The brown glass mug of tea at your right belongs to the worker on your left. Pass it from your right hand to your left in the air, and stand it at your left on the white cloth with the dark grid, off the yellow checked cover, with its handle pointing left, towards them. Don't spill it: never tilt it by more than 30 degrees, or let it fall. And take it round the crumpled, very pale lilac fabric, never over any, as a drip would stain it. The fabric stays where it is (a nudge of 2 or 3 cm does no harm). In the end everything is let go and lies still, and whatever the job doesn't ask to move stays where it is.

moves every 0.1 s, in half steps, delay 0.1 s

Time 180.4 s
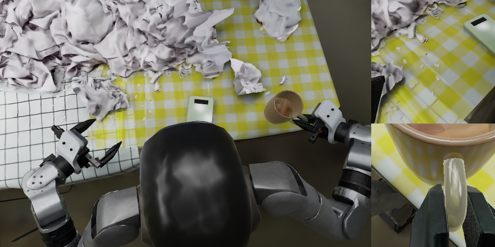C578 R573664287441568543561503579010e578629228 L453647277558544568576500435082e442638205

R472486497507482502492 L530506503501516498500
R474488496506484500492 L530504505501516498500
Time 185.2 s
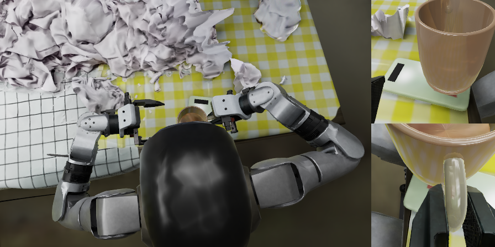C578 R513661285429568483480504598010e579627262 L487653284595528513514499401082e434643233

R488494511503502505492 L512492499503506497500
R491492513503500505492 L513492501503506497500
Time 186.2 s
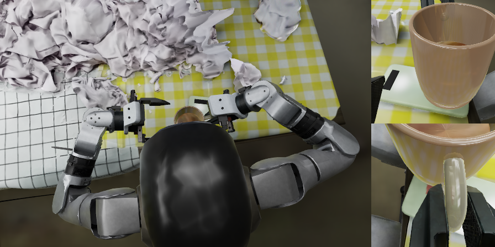C578 R511661285429567481478504598010e578628264 L489654285596526508508499400082e434643236

R497492511 L508490498
R498494507 L508490498
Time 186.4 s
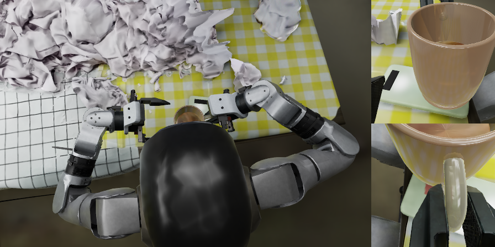C578 R511661286428567483479503598010e578628264 L490654285596526508508499400082e434643237

R497496503 L508490498
L508492498
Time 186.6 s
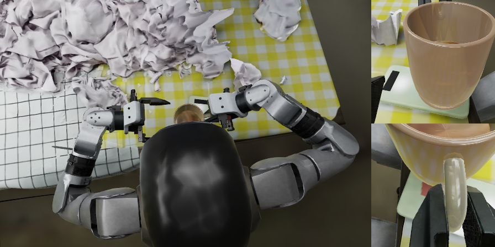C578 R511661286428567484480502598010e578628264 L490654285596526507508499400082e434643237

L506494499
L502496500
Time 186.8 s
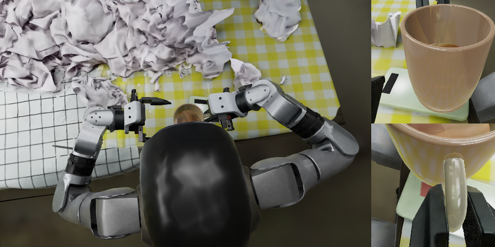C578 R511660286428567484480502598010e578628264 L490653285596525507507500400082e434643237

hold
hold
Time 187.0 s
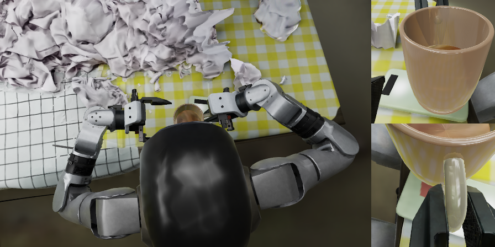C578 R511660286428567484480502598010e578628264 L490653285597525506507500400082e434643237

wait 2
L510504500
L520506499
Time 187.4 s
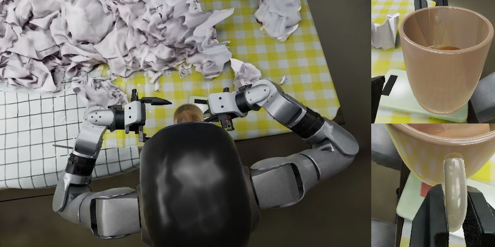C578 R511660286428567484480502598010e578628264 L491653285597525506506500400082e435644237

L528510497
L526512498
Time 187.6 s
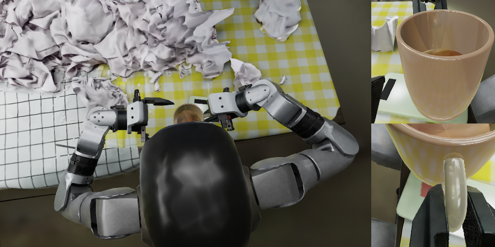C578 R511660286428567484480502598010e578628264 L493653284597524506506500400082e435644238

L524510496
L518510498
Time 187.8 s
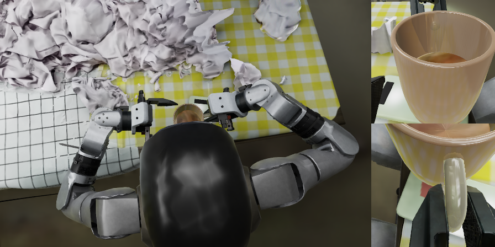C578 R511660286428567484480502598010e578628264 L495654284597524506506500400082e436645238

L516508498
L515508500
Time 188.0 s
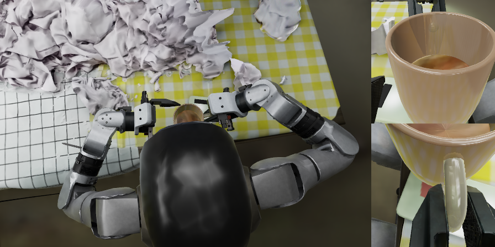C578 R511660286428567484480502598010e578628264 L496654284597524506506500400082e436645238

L516508500
L515510500
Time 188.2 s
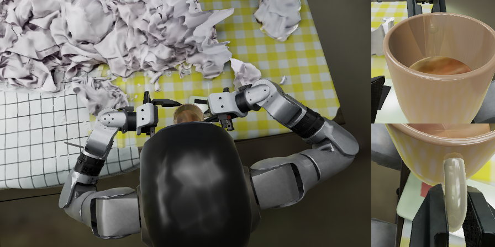C578 R511660286428567484480502598010e578628264 L498654284597524506506500400082e437646238

L515508500
L513508501
